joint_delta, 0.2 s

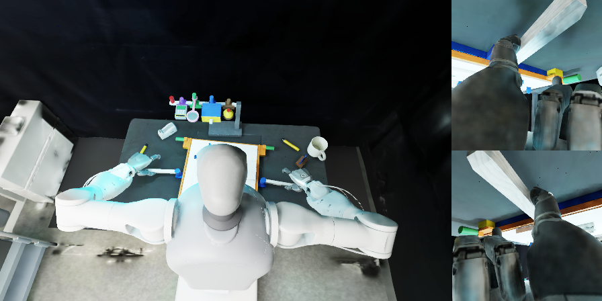R joints 79 -96 -29 111 -118 -30 1, 312 -332 68, 27 23 -94, -94 -15 -31, 68, tips -57 -59 201, -53 -141 202, -24 -78 97, -3 -79 92, 16 -86 81. L joints 84 -85 -32 92 -107 -34 14, 373 379 70, 25 -23 -94, 93 -20 30, 71, tips -54 60 197, -54 145 197, -24 80 99, -4 81 93, 14 86 82. Camera -173 -13 1281, 47 1 -88, 2 -100 1

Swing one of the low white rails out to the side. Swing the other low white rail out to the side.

R504507504492508506498502t500500500i500500500 L501510502492507500492499t500499500i500500500
